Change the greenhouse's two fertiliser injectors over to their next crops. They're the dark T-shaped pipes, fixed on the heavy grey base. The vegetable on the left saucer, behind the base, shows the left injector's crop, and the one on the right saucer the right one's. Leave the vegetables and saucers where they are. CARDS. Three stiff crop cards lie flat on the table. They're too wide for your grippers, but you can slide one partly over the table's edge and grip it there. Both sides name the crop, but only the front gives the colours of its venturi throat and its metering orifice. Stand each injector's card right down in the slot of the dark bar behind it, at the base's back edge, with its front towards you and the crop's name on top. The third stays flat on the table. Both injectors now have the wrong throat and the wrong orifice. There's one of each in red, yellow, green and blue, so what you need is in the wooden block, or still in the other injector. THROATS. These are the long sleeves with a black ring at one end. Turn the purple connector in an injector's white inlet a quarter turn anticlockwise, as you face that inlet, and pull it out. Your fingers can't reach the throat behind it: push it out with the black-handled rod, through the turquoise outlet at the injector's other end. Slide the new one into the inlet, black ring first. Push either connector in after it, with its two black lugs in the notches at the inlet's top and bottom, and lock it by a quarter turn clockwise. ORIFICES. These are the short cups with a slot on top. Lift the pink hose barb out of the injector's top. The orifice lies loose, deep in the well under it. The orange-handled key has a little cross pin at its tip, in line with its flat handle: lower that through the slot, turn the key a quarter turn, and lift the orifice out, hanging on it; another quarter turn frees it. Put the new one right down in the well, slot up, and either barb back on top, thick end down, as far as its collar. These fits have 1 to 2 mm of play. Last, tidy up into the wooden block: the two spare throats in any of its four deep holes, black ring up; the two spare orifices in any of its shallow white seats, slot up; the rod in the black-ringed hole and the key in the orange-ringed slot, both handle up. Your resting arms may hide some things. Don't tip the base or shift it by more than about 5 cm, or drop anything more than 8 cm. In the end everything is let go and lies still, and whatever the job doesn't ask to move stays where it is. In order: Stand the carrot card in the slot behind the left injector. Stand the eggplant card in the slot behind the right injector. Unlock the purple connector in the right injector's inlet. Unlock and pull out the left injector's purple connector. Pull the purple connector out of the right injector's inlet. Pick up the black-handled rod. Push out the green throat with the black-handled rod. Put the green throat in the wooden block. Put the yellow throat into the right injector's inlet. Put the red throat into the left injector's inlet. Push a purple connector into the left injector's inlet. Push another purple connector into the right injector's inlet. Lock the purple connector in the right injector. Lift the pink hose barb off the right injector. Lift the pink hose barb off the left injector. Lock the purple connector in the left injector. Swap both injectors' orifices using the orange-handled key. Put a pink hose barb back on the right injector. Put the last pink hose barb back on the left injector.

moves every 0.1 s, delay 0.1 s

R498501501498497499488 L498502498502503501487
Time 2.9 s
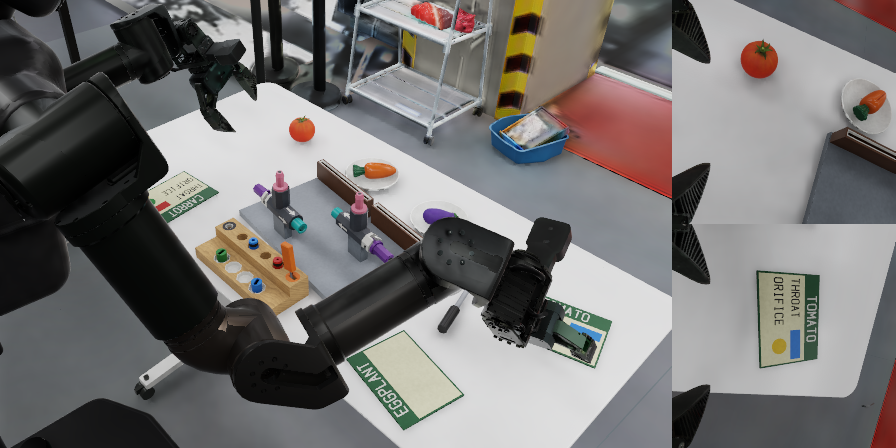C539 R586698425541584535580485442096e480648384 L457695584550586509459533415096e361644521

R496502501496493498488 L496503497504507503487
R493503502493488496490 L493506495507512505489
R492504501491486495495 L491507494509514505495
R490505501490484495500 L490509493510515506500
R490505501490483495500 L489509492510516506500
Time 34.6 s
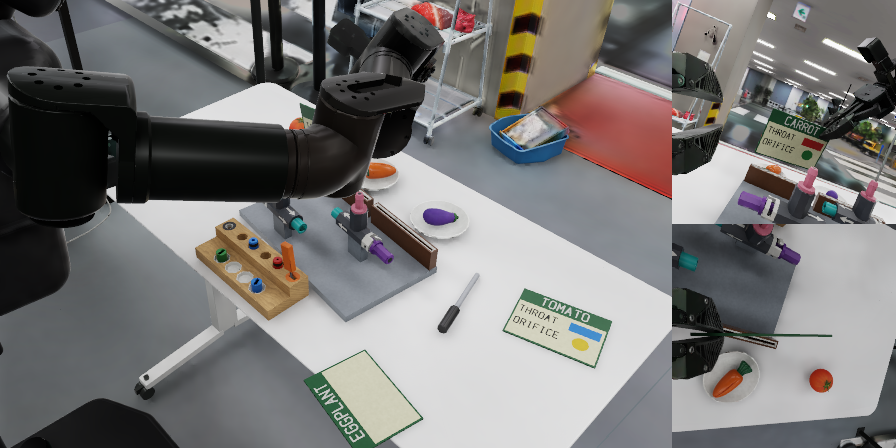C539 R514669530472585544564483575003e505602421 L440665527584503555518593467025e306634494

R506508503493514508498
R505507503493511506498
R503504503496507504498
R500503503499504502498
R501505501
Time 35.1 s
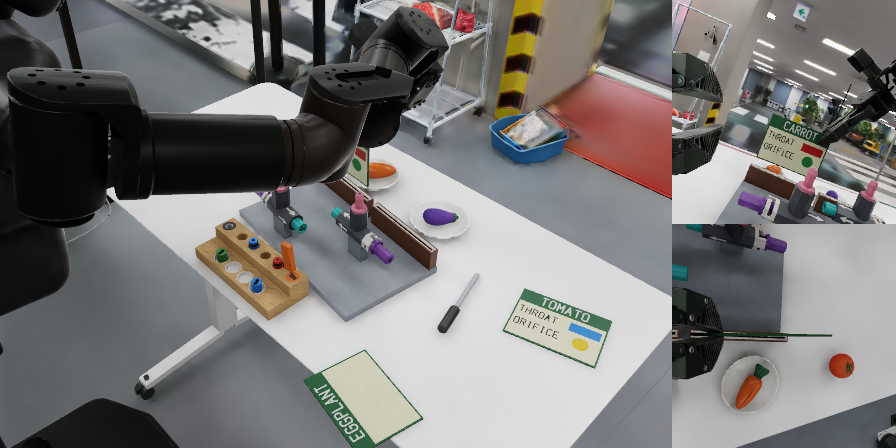C539 R517673531471587540579498561003e502602428 L440665527584503555518593467025e306634494

R500507501499501501498
R500507501499501501498
R499507501499501501498
R499505500
R499502501
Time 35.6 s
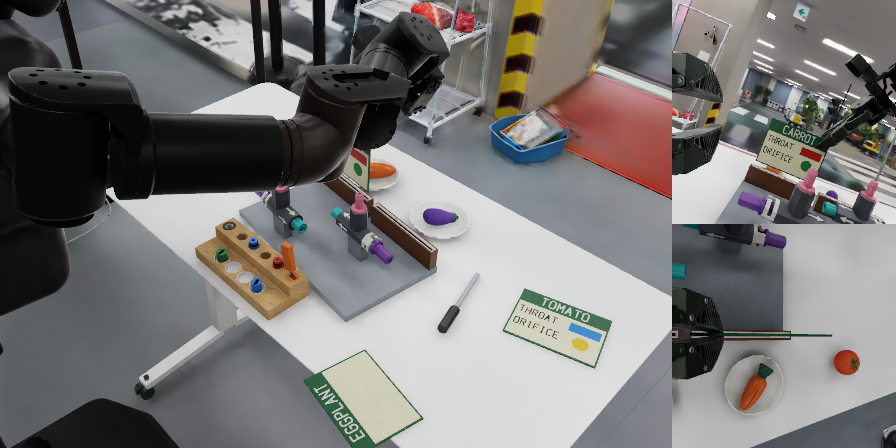C539 R517675531470587540581501559003e501603430 L440665527584503555518593467025e306634494

hold
hold
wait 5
R500503499
R500506499
R500508499
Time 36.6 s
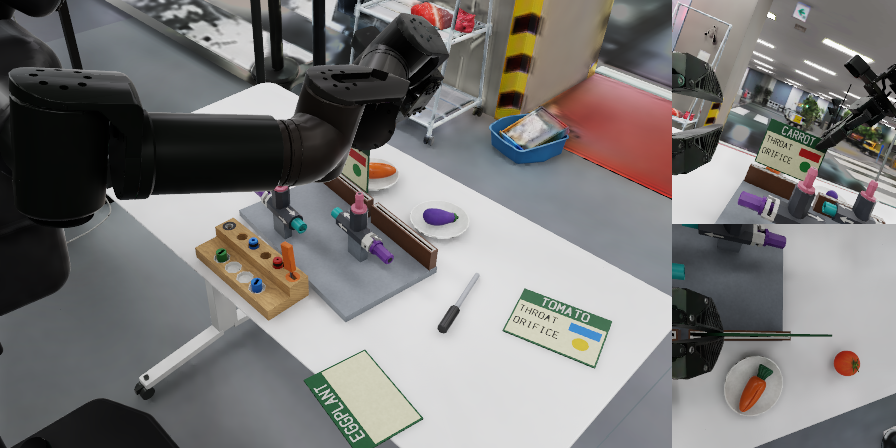C539 R517677531470587540580501559003e500604430 L440665527584503555518593467025e306634494

R500508499
R500507500
R500508500
R501508500
R501509499
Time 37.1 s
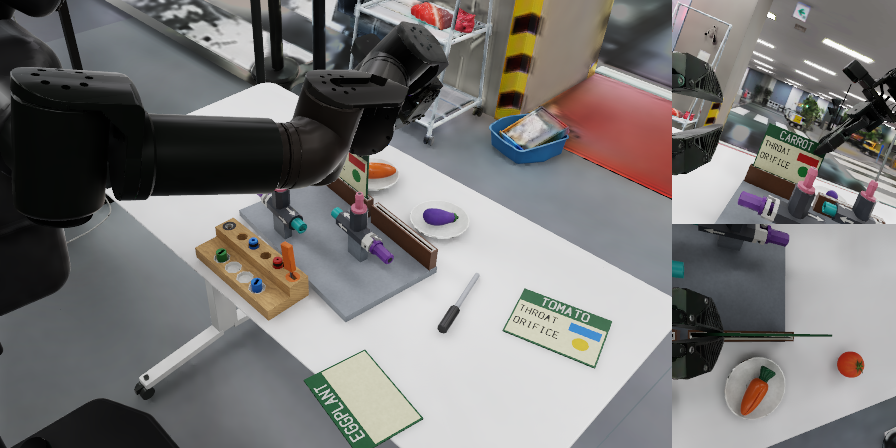C539 R517680531470587540581501559003e500605430 L440665527584503555518593467025e306634494

R500509499
R500509499
R500506500
R500504500
hold
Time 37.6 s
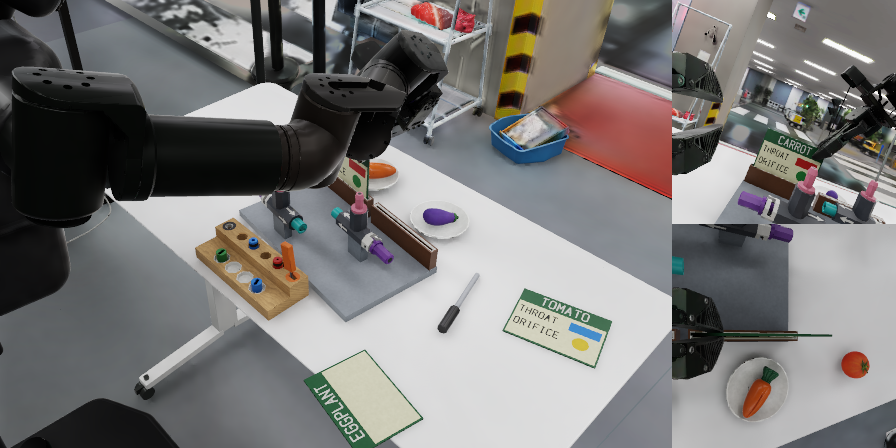C539 R517683531470587540581501559003e499606431 L440665527584503555518593467025e306634494

hold
hold
R500501499500500499524
R500501499500500499524
R501501499500500500519
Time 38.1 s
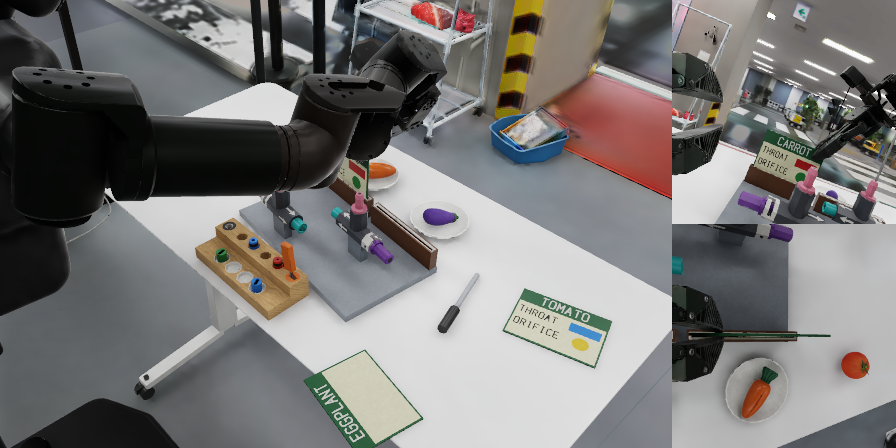C539 R516683531470587540580500559018e499607431 L440665527584503555518593467025e306634494

R502501499500500500508
hold
hold
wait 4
R503490496
R506480491
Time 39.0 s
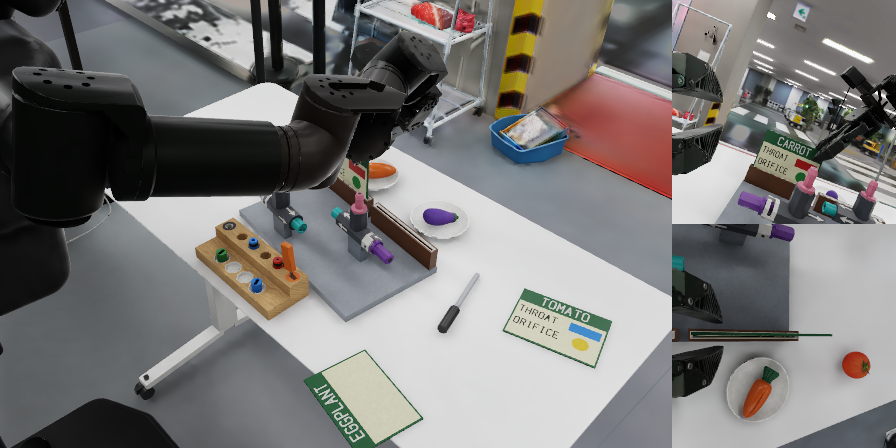C539 R517683530470587539580500559026e499606430 L440665527584503555518593467025e306634494

R509470494501501498500
R507465500502501496500
R494471514506502491500
R484479523508503486500
R477491500507502486500
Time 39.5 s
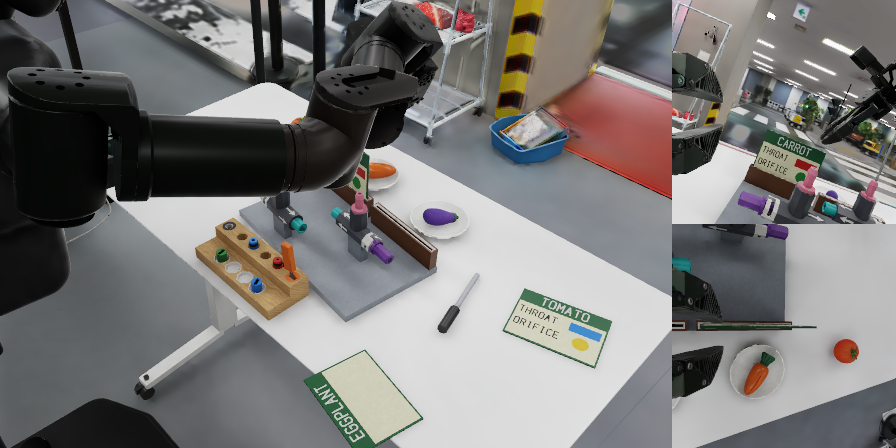C539 R518670532481588544582489556026e504603423 L440665527584503555518593467025e306634494

R480499477507502487500
R489504471504502491500e508518464
R490505472503502492500e504518468
R490504470505502491500
R489506465505502491500
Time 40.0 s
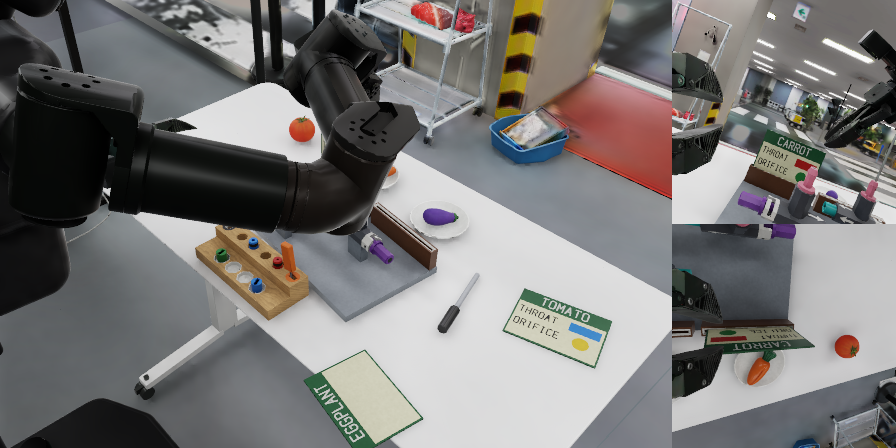C539 R510670523502584554579466551026e508609409 L440665527584503555518593467025e306634494

R494504477503501495500
R493505477502501495500
R495503471504502492500
R490507464504501492500
R496505477502501495500
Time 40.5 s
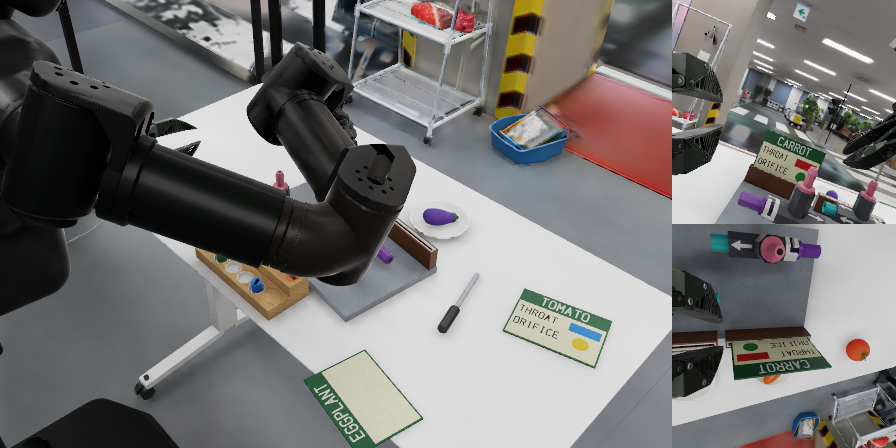C539 R506672507516578560574450545026e508614392 L440665527584503555518593467025e306634494

R494505477502502495500
R494503471504503492500
R489509463503502492500
R495506477502501495500
R493507477501501496500
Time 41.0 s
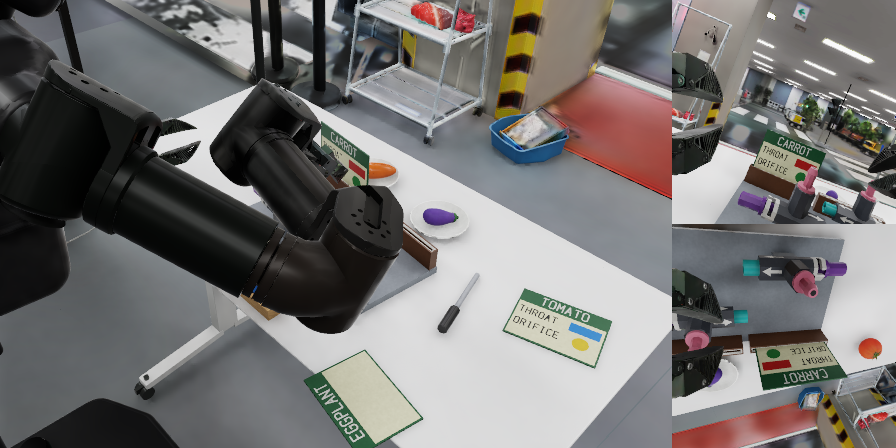C539 R503674495527573563569440540026e505618381 L440665527584503555518593467025e306634494

R494504471503502492500
R489509463503501492500
R492508475502501496500
R493508475501501496500
R493504471503502492500
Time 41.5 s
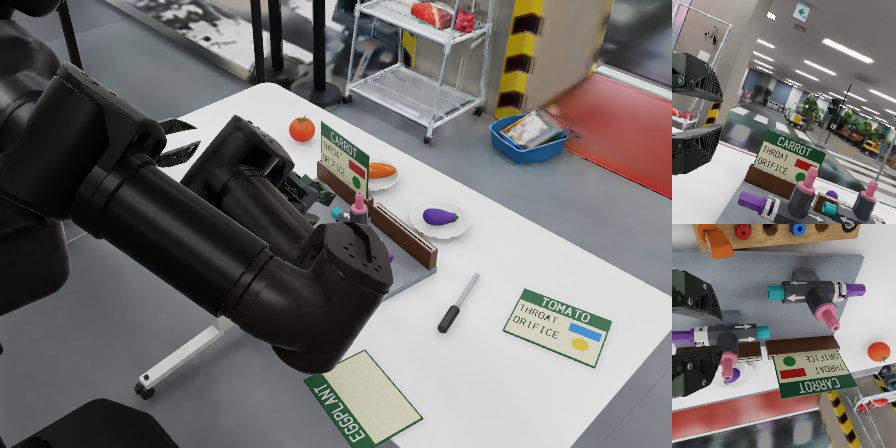C539 R500676481537564567561429534026e501620368 L440665527584503555518593467025e306634494

R489510463503502492500
R491509476501501496500
R492509474501501496500
R493504471504502492500
R488512461502502492500
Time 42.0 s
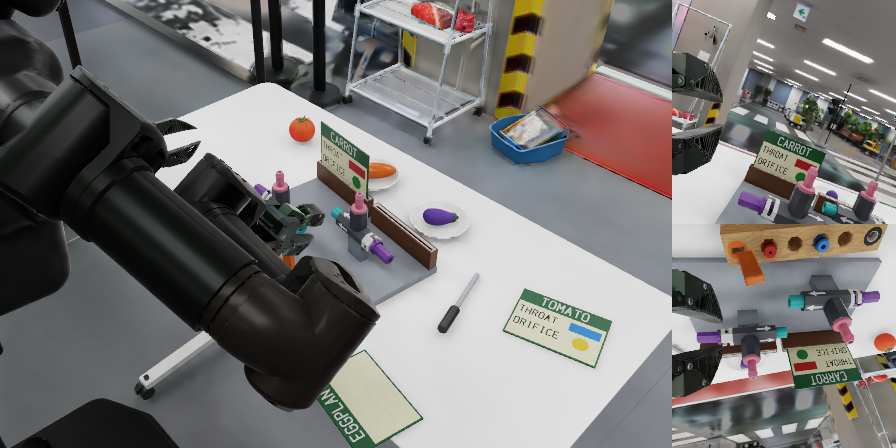C539 R497677469547555569553420527026e497620359 L440665527584503555518593467025e306634494

R492509475501501496500
R491510475500501496500
R493505470503502492500
R488511462502502492500
R493509475500501496500
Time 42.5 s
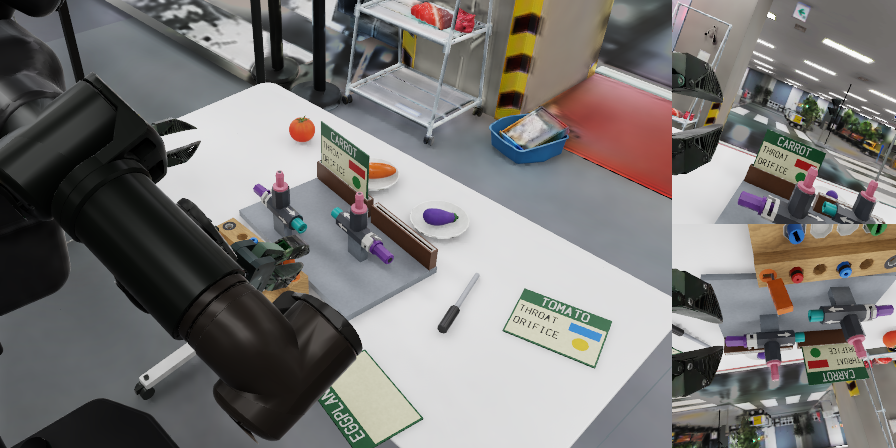C539 R493679454556543571542412521026e492619350 L440665527584503555518593467025e306634494

R492510475501501496500
R494505470504502492500e485499483
R489514461501502492500e483500482
R492509475500502496500
R493508476501502496500
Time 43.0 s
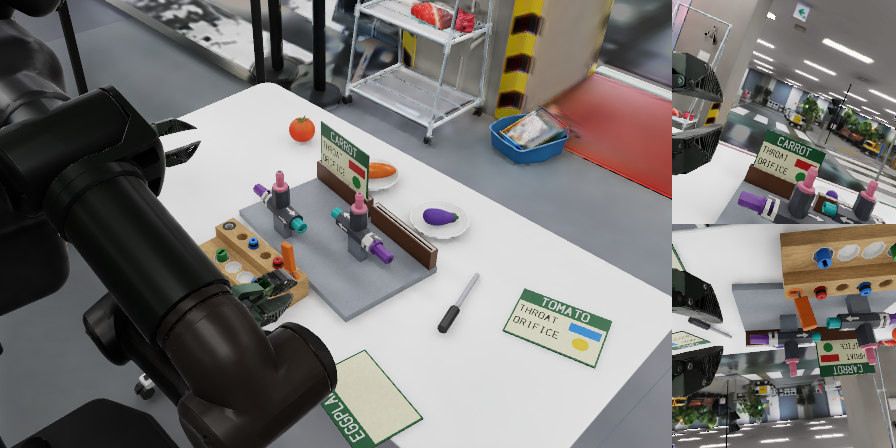C539 R488683439562533571532407516026e485618342 L440665527584503555518593467025e306634494

R494504471504502492500
R490512463502502492500
R493509477501501495500
R495510477501501496500
R497507471504502493500
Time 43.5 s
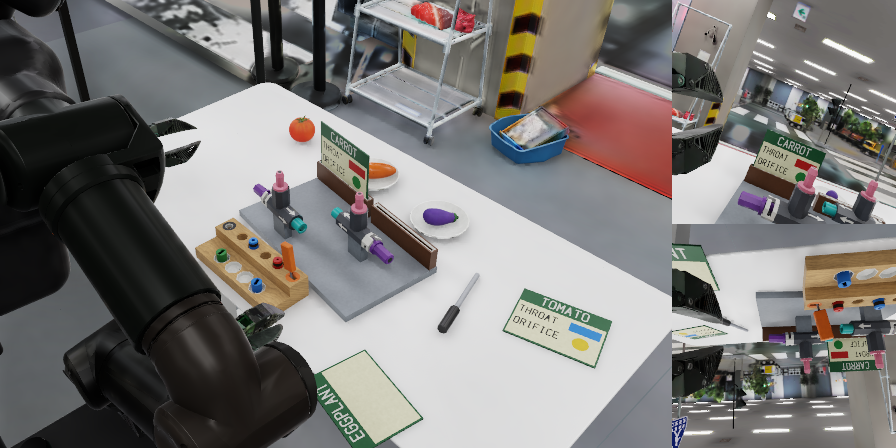C539 R485684426568519571520402508026e480619338 L440665527584503555518593467025e306634494

R496513464502502492500
R497510478501501495500e484502490
R501511479501501496500e484501489
R504513470502502494500
R505518465502502493500
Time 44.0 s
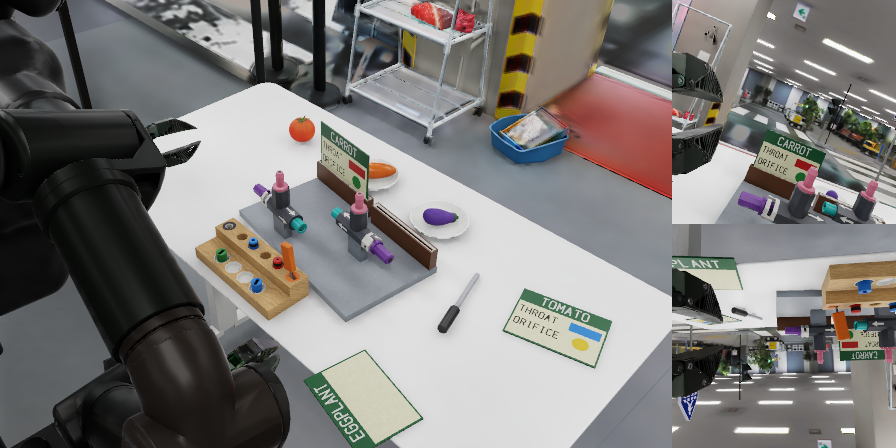C539 R485690412571508570508400503026e475619334 L440665527584503555518593467025e306634494

R504512479501501496500
R508514483500501497500
R515516481502501496500e486504494
R518521475501501496500
R511514483
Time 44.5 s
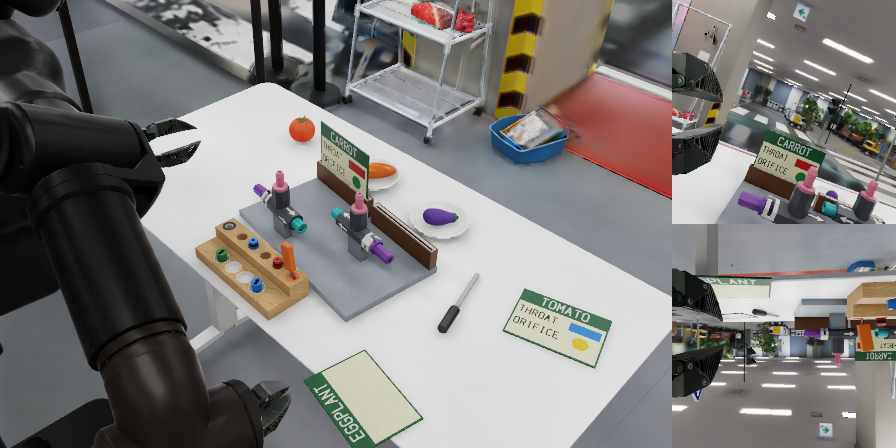C539 R490697402572501569502400500026e470621332 L440665527584503555518593467025e306634494

R515513489
R522518489e488506498
R528522487e485509498
R516514488
R515513491
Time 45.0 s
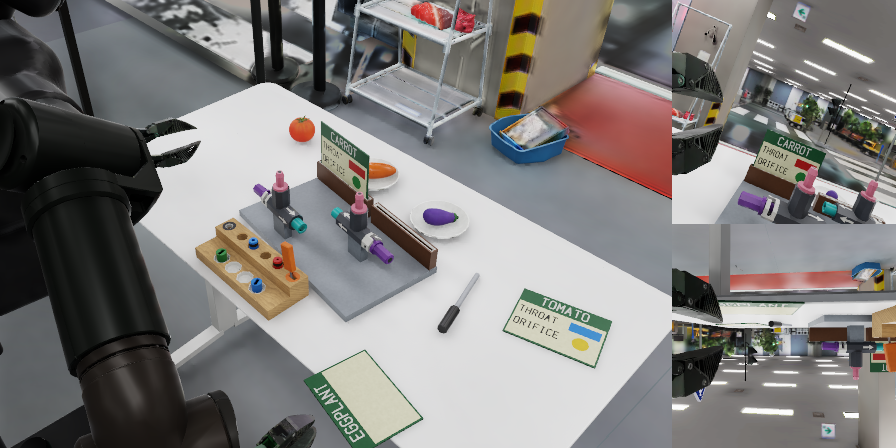C539 R499706395573501569501400500026e465624331 L440665527584503555518593467025e306634494

R518514492
R520513493e489510502
R516511495e486510501
R511510492
R507506496
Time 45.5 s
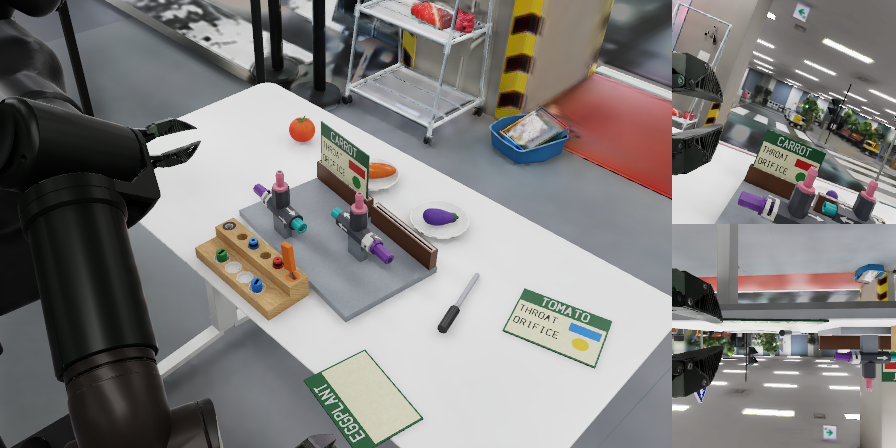C539 R506713391573501569501400500026e462627332 L440665527584503555518593467025e306634494

R507503498
R508504498
R508504498e489506501
R507504499e487506500
R506505495
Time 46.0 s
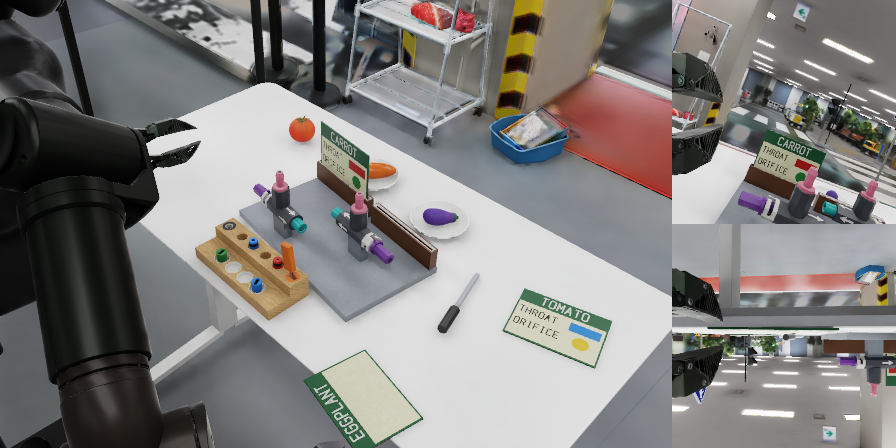C539 R509715391572501569501400500026e460629333 L440665527584503555518593467025e306634494

R506505496
R506503498
R504501499
R502500500e494503500
Re494502500
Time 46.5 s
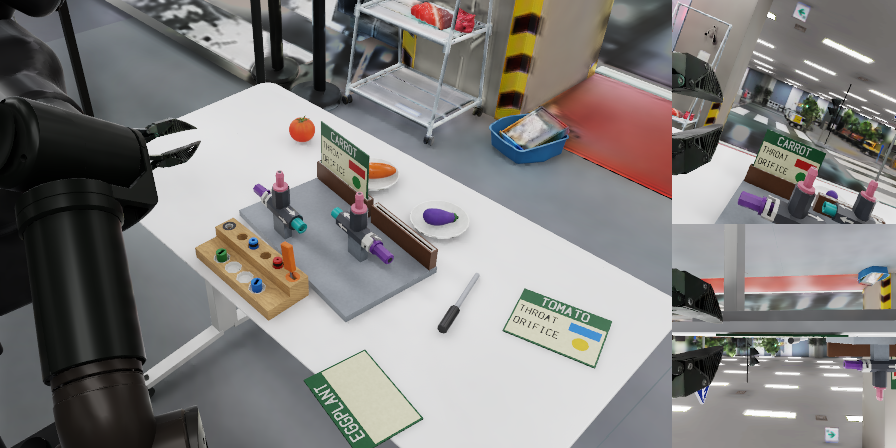C539 R511716390573501569501400500026e458630333 L440665527584503555518593467025e306634494

R501500498
hold
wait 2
R509500506
R515500512501501500500
R512499509
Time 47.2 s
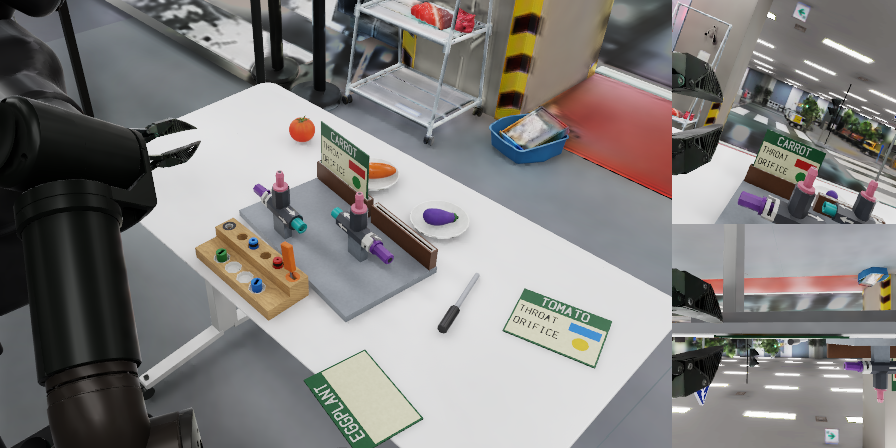C539 R512717391573501569501400500026e457631333 L440665527584503555518593467025e306634494

R510499508
R510500509e496503501
R510499510e495503501
R507499507
R504500504
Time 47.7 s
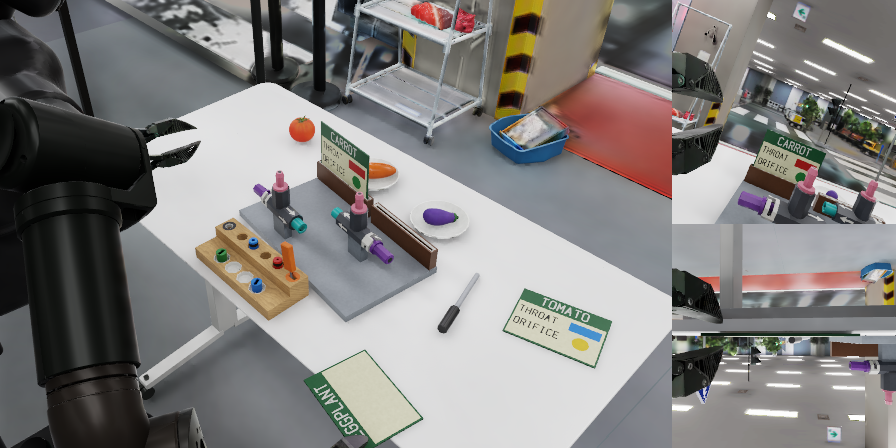C539 R518717395573500568501400499026e457633335 L440665527584503555518593467025e306634494

R505499505
R505500506
R506499506
R506499506
R505499505
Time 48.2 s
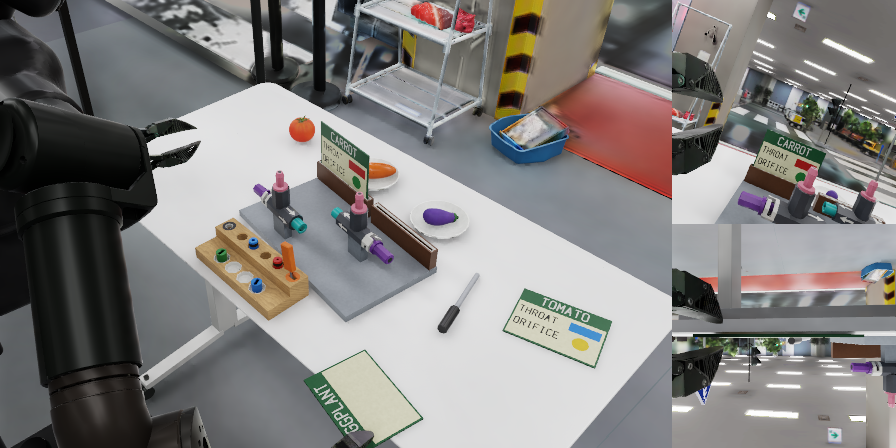C539 R520717398573501568501400499026e458633335 L440665527584503555518593467025e306634494

R503499503500500500474e496501500
R501499501500500500474e495501499
R499500500500500500483
hold
hold
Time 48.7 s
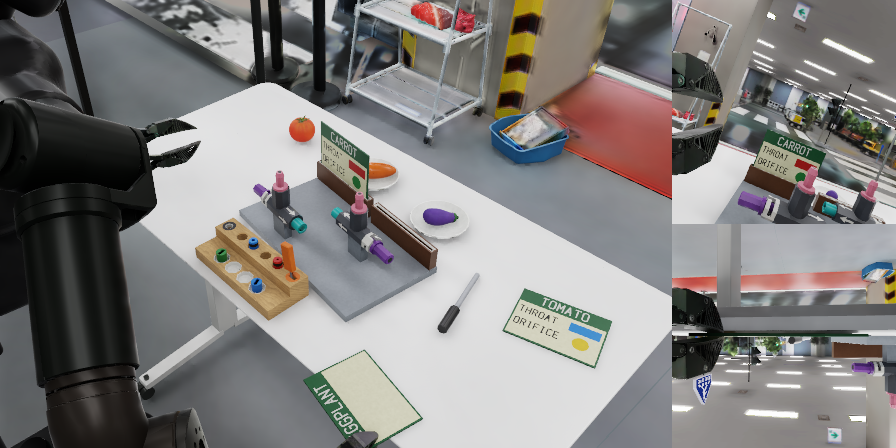C539 R521716399573500568501400499003e458631334 L440665527584503555518593467025e306634494

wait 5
R499490500
R499479500
R503472505498500503498
R506471512495500506498
R508463523493499510498
R509459530491498513498
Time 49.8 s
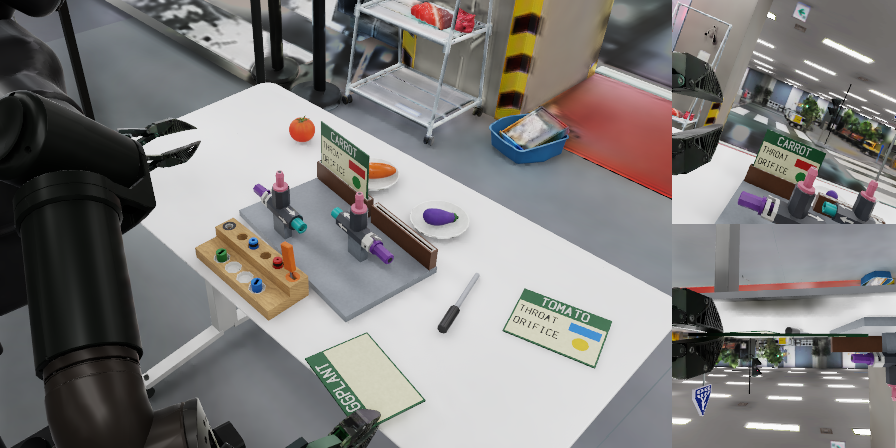C539 R523704403574513566512401507003e465618329 L440665527584503555518593467025e306634494

R508456536490497514498
R503466534492497513498e533450505
R497476530494495510498e492474490
R505471516492500511498
R510460525491500513498
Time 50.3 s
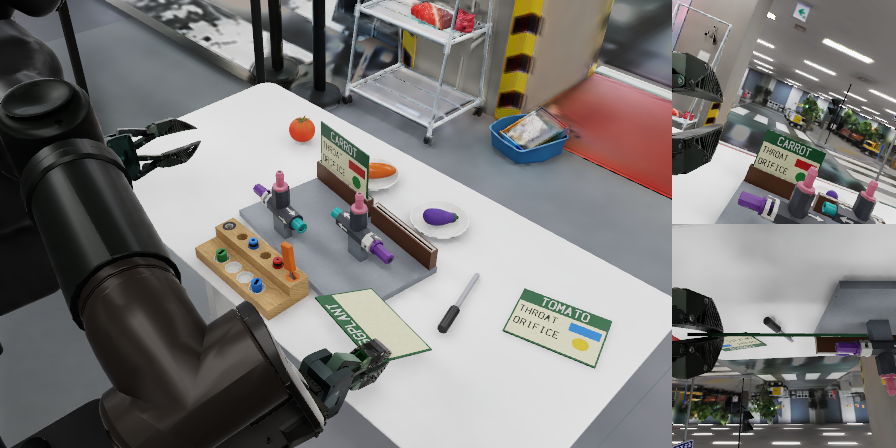C539 R526690418566538565532408521003e478596328 L440665527584503555518593467025e306634494

R513453532491500513498
R514453533491500513498
R514456538492500513498
R516459542493499512498
R514466543494498511498
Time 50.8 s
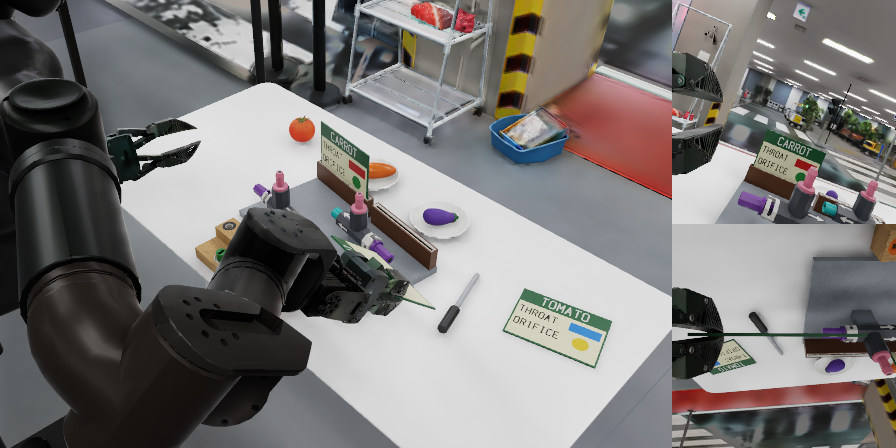C539 R530673432550568554557428538003e475591326 L440665527584503555518593467025e306634494

R514473541494498509498
R512481533495499507498
R512486533495499507498
R512491535493499510498
R512490533495498508498
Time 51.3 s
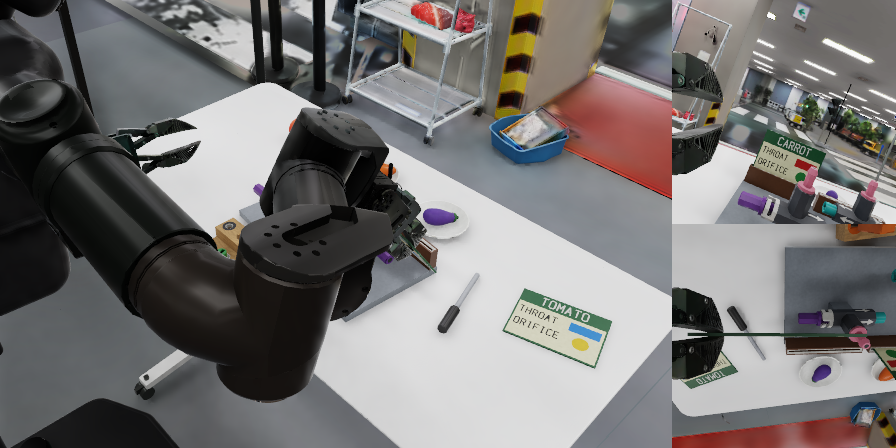C539 R535665448534583544570447547003e495589342 L440665527584503555518593467025e306634494

R512494533495498507498
R511503534493499509498
R510502535494499508498
R510505534494499508498e518484549
R510510533494499510498e515487552
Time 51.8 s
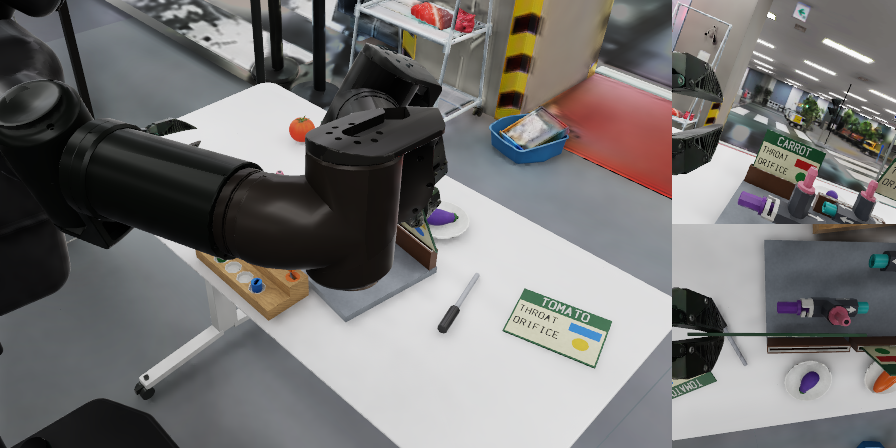C539 R540666464518592534577465554003e508582365 L440665527584503555518593467025e306634494

R511510535493499509498
R508506522496500505498
R505508523496499505498
R508511527494500508498
R508511532495500508498
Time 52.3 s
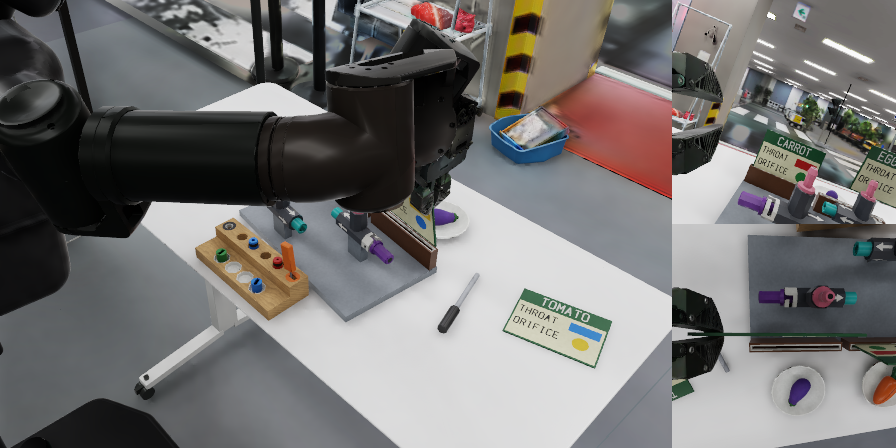C539 R544671476503597524580483557003e513579386 L440665527584503555518593467025e306634494

R504508523497500505498
R504508517497500504498
R504507517497499505498
R503506517498500504498
R502505514498500503498
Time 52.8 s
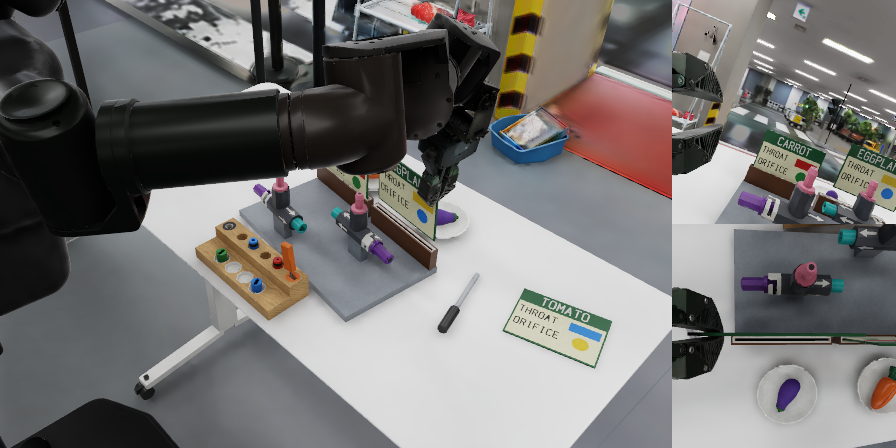C539 R547675487492598517581496558003e512583405 L440665527584503555518593467025e306634494

R501503509
R501504506
R501506504500500501498
R500507504
R500507504
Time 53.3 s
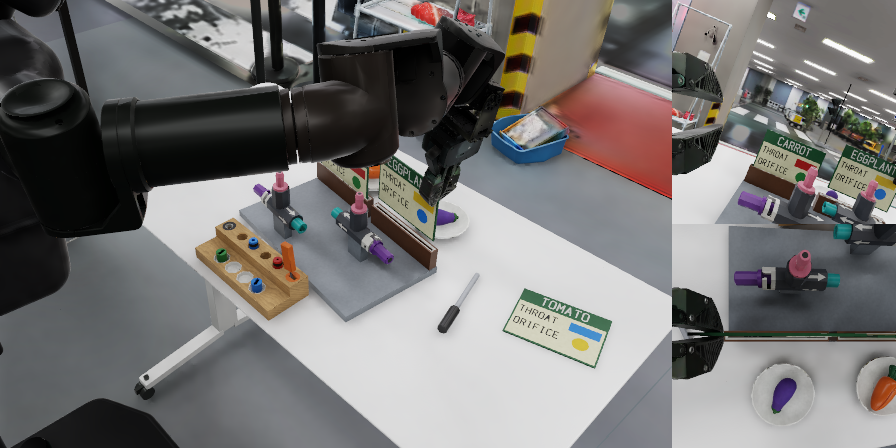C539 R547678489490598515581499559003e511585411 L440665527584503555518593467025e306634494

R500507504
R501505504
R500502503
R500499503
R500499503
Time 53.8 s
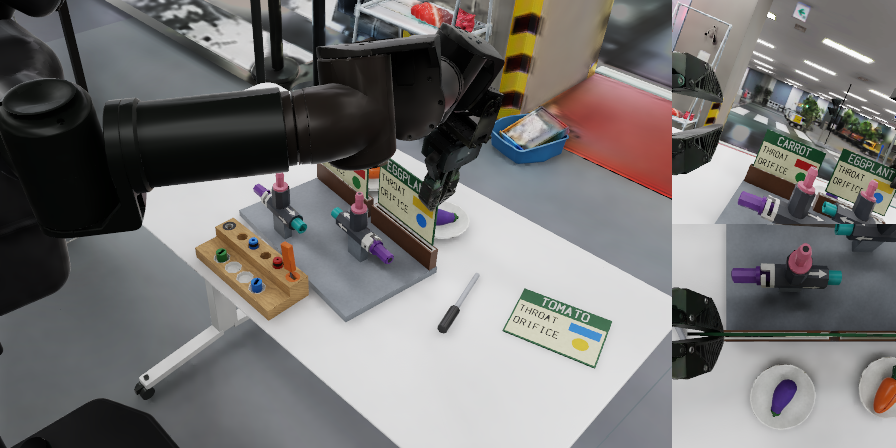C539 R547680489489598515581500559003e510587412 L440665527584503555518593467025e306634494

R500499503
R500499502
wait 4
R500502501499500501498
R500505501
R499508501
R499508500
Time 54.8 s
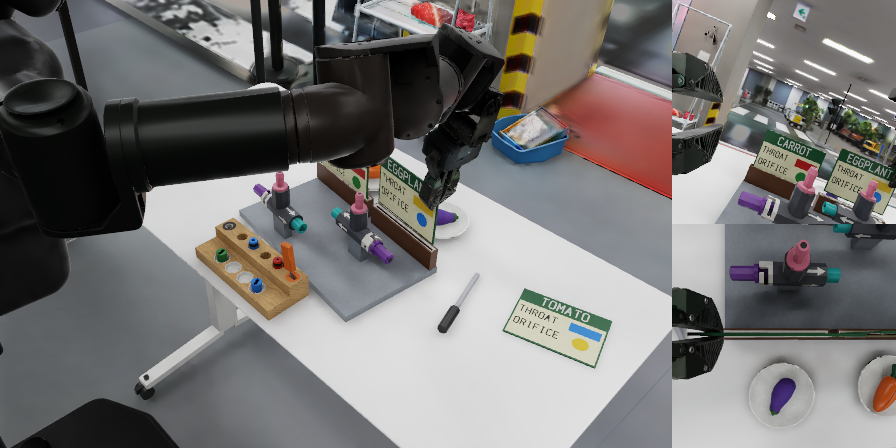C539 R548681490489598515581500559003e510588414 L440665527584503555518593467025e306634494

R499508500
R499508500
R499508500
R500508500
R500509499
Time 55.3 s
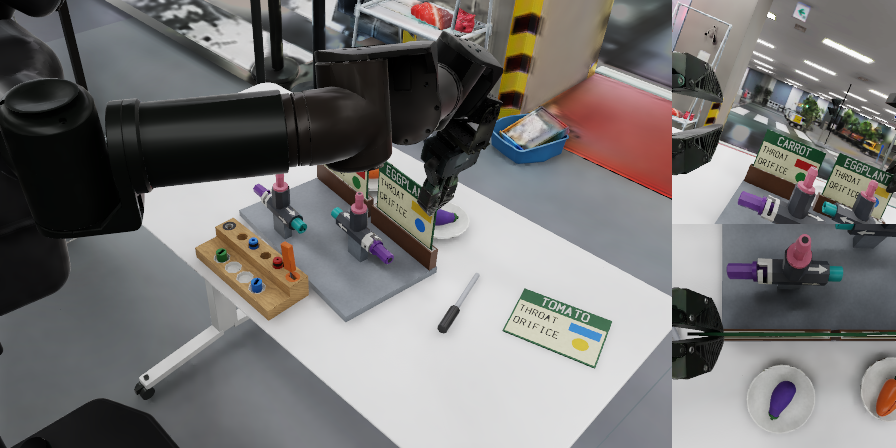C539 R547684490489598515581500559003e510589414 L440665527584503555518593467025e306634494

R500508499
R500505500
R500503500
hold
hold
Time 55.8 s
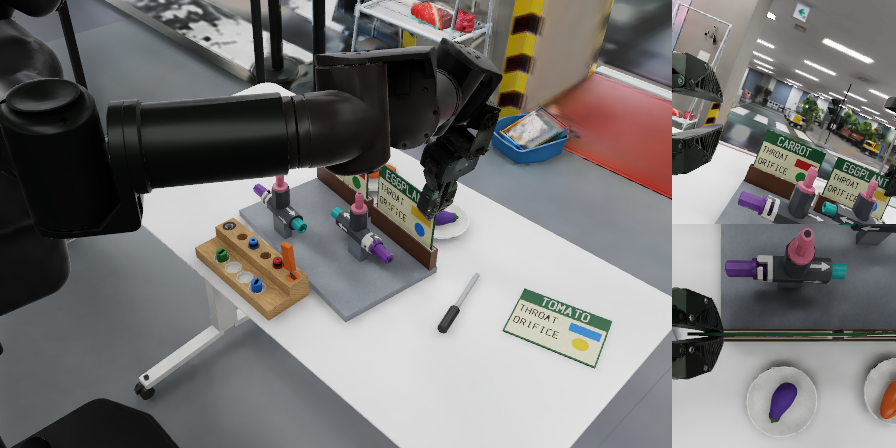C539 R547687490489598515581500559003e509591415 L440665527584503555518593467025e306634494

hold
R500501500500500500524 L505508500502502502511
R500500500500500500524 L510516499504505504511
R500500500499500500519 L516524499506508505508
R500500500499500500508 L520528499507509505500
L517524500506507504500
